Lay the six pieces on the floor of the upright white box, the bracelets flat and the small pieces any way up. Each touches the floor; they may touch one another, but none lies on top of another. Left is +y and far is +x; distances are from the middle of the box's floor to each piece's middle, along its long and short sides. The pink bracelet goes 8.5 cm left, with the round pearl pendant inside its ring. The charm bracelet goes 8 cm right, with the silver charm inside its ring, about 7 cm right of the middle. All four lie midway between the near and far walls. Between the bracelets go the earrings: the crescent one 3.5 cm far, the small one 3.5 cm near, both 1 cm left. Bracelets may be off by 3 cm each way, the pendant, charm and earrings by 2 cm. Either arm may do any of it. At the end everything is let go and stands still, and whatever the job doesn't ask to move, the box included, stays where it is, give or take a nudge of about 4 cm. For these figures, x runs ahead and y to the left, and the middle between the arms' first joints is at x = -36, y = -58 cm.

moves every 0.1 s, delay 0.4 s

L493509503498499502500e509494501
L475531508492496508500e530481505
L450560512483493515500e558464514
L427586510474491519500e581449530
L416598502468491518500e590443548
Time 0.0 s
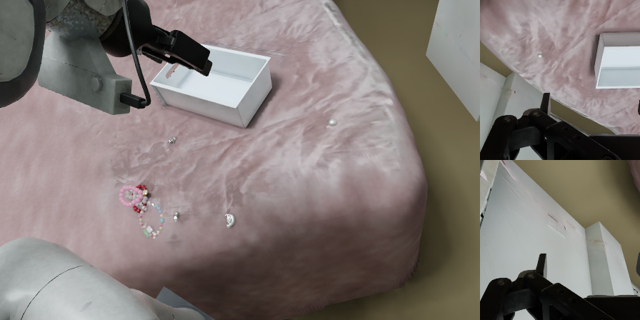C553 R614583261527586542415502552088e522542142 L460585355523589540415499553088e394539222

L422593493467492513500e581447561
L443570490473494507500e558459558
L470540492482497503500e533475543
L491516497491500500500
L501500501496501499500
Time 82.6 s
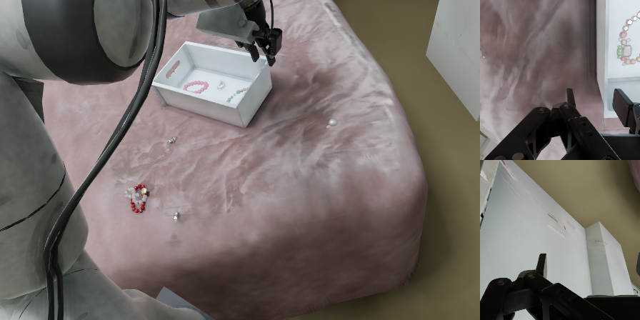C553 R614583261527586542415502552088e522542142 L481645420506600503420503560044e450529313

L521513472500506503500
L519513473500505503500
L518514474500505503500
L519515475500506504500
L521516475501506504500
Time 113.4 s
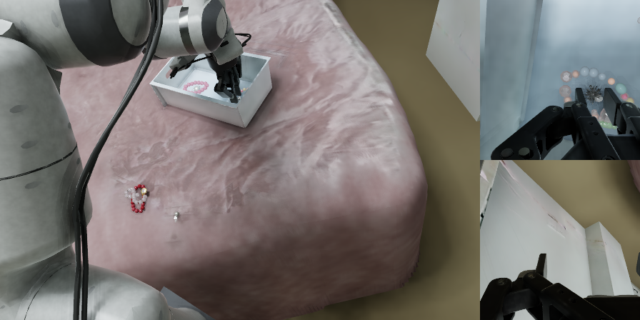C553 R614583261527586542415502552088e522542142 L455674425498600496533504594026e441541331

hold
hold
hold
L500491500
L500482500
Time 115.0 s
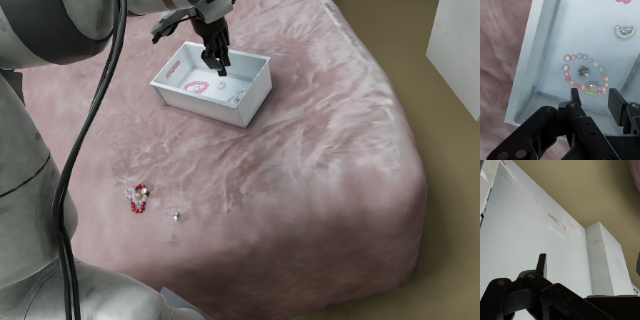C553 R614583261527586542415502552088e522542142 L453647425498600496520504598035e438531320

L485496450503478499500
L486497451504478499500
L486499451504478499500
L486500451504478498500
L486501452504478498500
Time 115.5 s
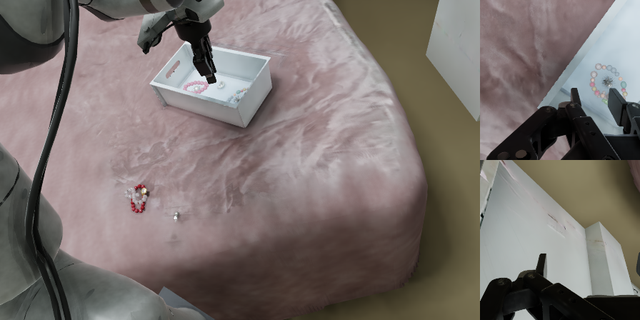C553 R614583261527586542415502552088e522542142 L447642412498600494491506599035e434523309

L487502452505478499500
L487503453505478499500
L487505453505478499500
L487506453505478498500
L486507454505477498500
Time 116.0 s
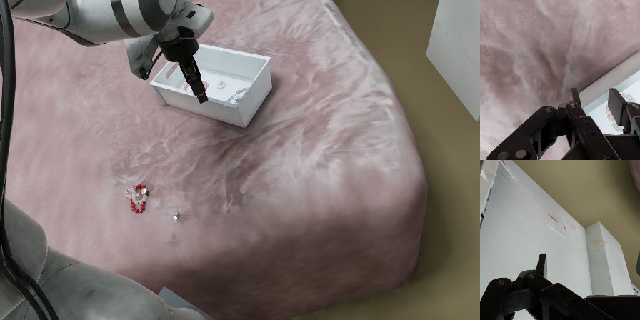C553 R614583261527586542415502552088e522542142 L441643398499600494463506593035e430518298

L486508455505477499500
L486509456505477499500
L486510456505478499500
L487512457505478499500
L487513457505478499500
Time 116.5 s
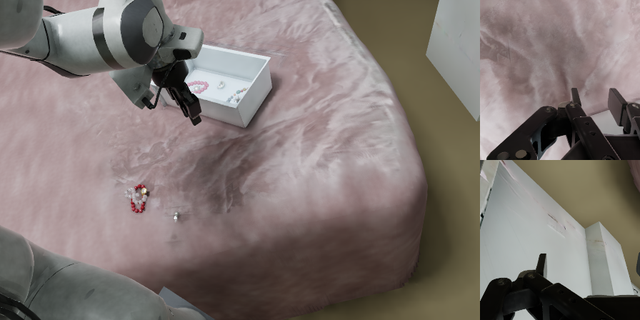C553 R614583261527586542415502552088e522542142 L436646384499600495438504579035e426515288

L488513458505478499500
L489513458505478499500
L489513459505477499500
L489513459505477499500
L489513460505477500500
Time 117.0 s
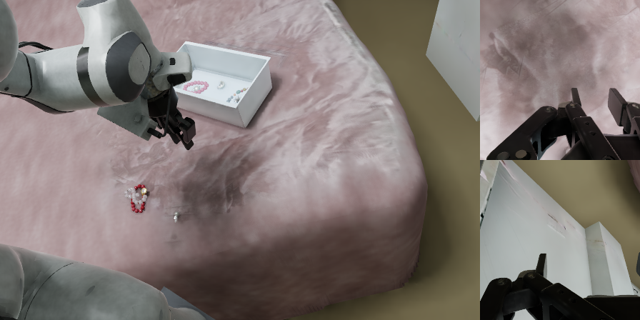C553 R614583261527586542415502552088e522542142 L430651371499600495419502558035e423514279

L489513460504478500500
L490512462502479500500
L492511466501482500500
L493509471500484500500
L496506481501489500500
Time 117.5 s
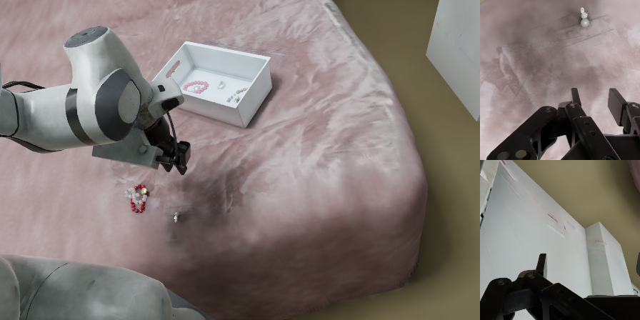C553 R614583261527586542415502552088e522542142 L424657358499600495405501532035e421514272

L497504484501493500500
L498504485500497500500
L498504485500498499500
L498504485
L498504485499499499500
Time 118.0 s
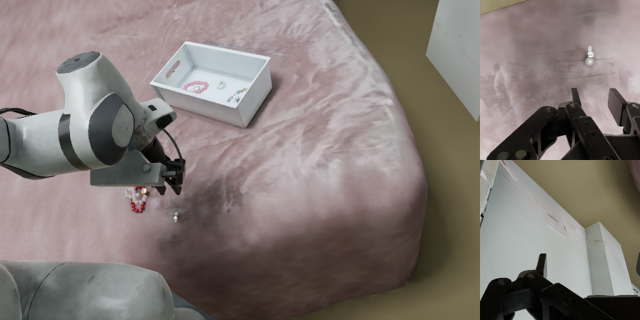C553 R614583261527586542415502552088e522542142 L421661348500600491401501512035e421514269

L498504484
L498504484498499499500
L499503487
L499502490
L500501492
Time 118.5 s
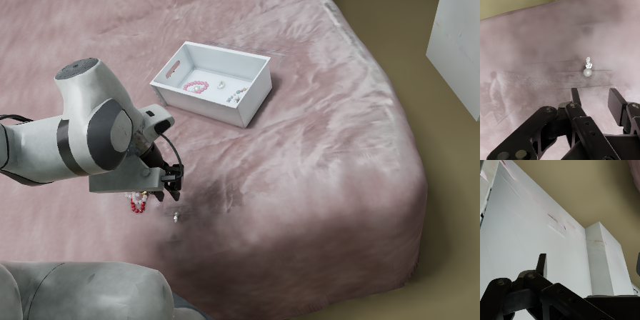C553 R614583261527586542415502552088e522542142 L419662345500599489400501509035e421514268

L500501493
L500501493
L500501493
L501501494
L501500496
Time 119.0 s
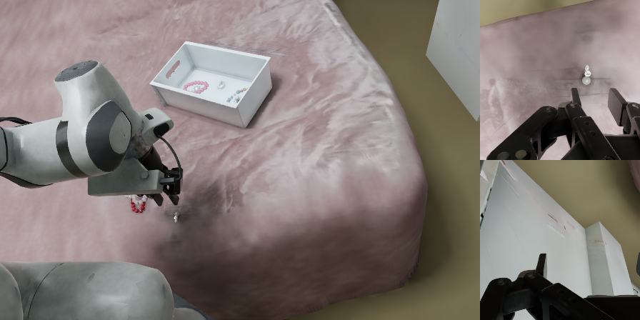C553 R614583261527586542415502552088e522542142 L419663343500599487400501508035e421514268

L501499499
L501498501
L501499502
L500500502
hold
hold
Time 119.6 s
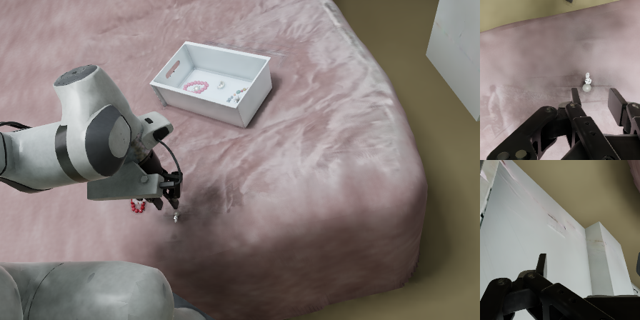C553 R614583261527586542415502552088e522542142 L419663340500599486400502508035e421514267

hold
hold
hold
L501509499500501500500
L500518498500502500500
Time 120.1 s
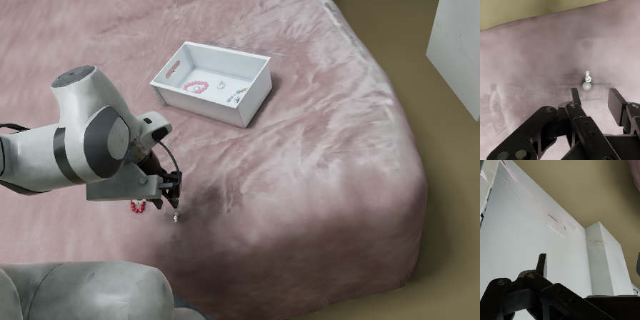C553 R614583261527586542415502552088e522542142 L419663341501599488400502508035e421514266

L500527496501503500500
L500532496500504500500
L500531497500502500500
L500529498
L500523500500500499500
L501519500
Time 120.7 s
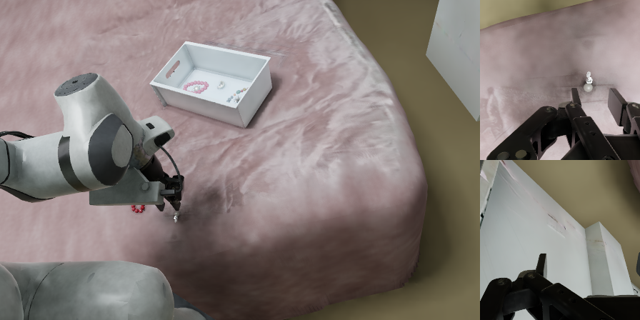C553 R614583261527586542415502552088e522542142 L419666340500600490401501511035e421514269

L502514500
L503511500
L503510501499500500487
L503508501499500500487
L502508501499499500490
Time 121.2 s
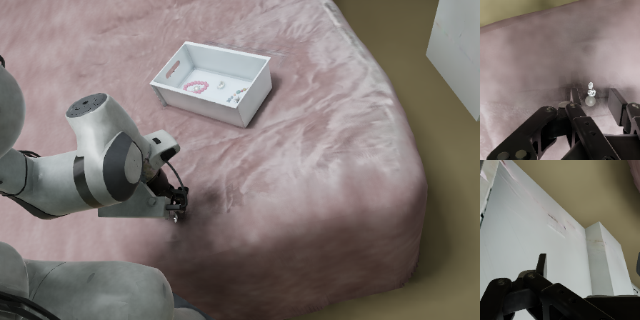C553 R614583261527586542415502552088e522542142 L418674340500600492401501513035e422514281

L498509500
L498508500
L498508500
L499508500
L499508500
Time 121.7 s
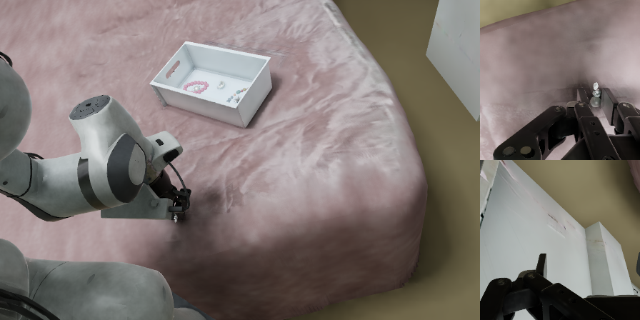C553 R614583261527586542415502552088e522542142 L419675340501600492401502514021e422514282

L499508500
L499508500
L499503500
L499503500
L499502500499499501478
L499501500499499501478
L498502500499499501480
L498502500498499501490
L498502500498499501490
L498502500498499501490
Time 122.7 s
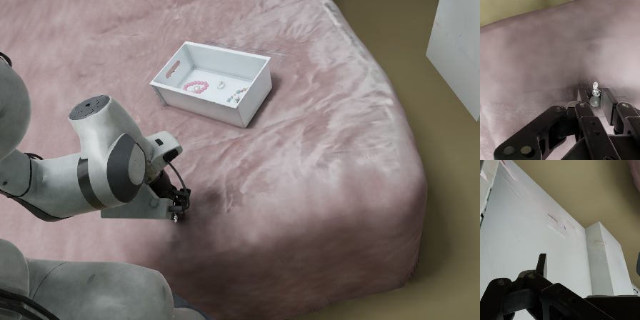C553 R614583261527586542415502552088e522542142 L419675340501600493401502514015e422514282

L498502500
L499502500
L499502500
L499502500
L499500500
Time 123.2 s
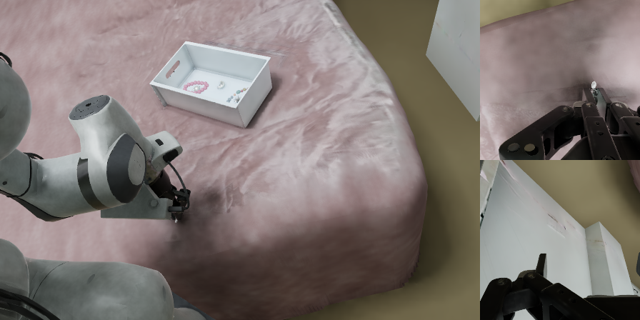C553 R614583261527586542415502552088e522542142 L419675340501600492401502514010e422514282

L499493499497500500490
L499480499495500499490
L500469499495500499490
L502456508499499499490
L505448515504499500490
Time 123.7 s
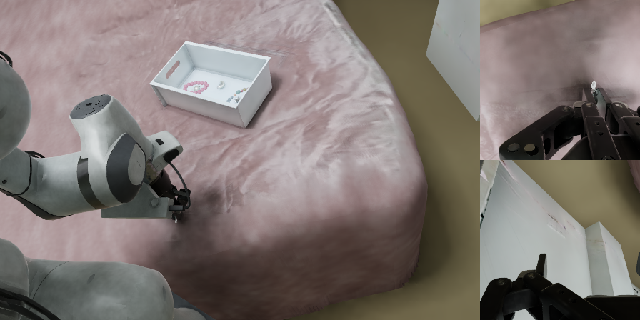C553 R614583261527586542415502552088e522542142 L419675340500600492401501513010e422514281

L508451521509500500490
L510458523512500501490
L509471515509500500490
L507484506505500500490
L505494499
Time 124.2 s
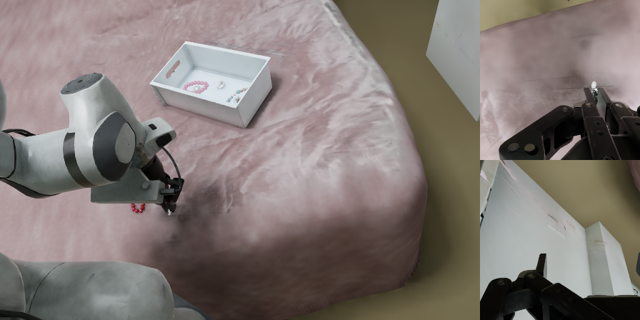C553 R614583261527586542415502552088e522542142 L418666342500599488401502512010e422514273

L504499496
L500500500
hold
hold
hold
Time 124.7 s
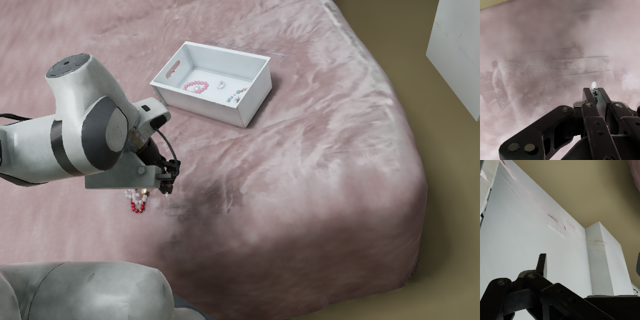C553 R614583261527586542415502552088e522542142 L419658348500600496401500512010e421514264

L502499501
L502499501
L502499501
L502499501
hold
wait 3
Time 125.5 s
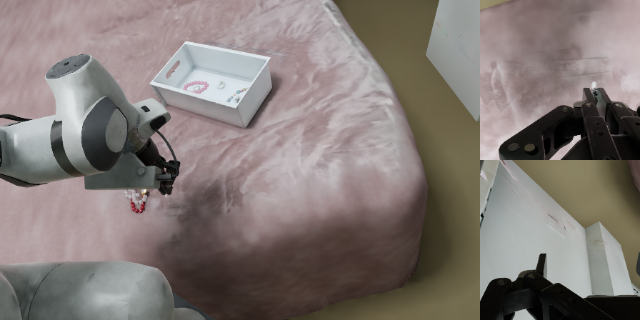C553 R614583261527586542415502552088e522542142 L419659348500600496401500512010e421514264

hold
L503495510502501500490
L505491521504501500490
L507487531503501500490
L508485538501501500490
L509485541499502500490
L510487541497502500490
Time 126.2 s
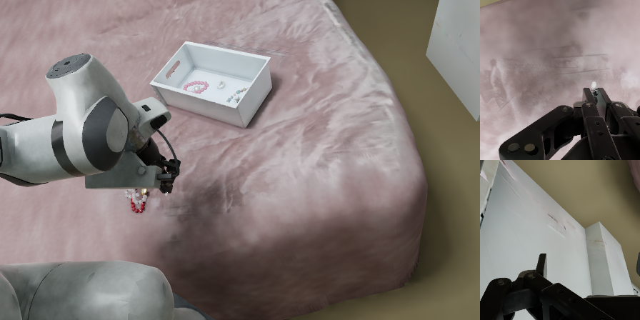C553 R614583261527586542415502552088e522542142 L419658349499600497401500513010e422514264

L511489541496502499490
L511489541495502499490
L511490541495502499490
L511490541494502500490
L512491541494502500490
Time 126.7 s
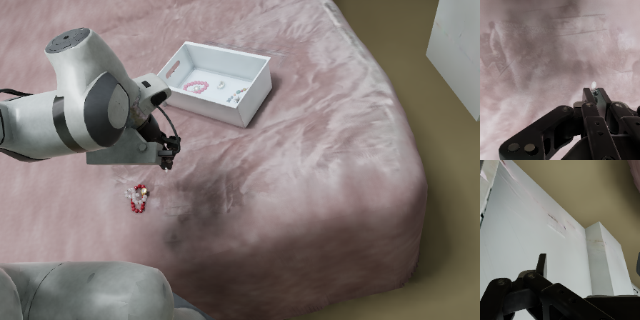C553 R614583261527586542415502552088e522542142 L421652360499600503401498514010e422514266

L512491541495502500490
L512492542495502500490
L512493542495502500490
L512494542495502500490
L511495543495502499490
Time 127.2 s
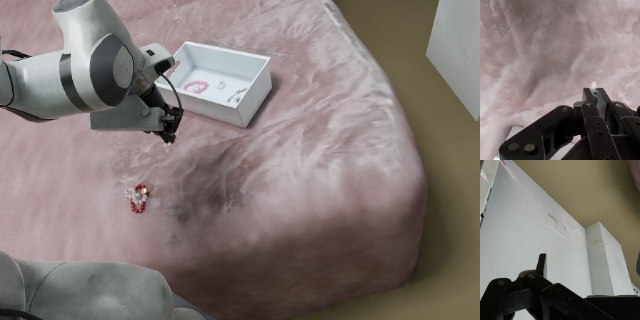C553 R614583261527586542415502552088e522542142 L423646376498600502401498517010e424514277

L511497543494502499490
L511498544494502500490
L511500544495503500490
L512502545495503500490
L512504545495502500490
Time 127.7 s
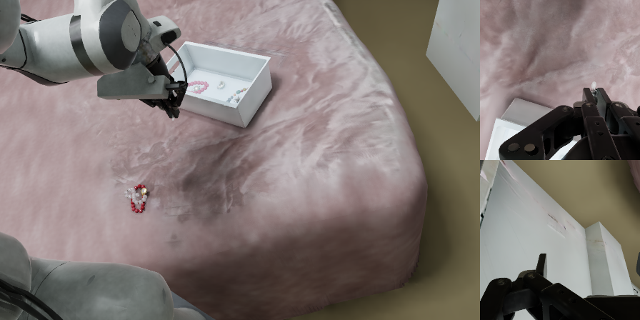C553 R614583261527586542415502552088e522542142 L426642390498600502402498519010e425515287

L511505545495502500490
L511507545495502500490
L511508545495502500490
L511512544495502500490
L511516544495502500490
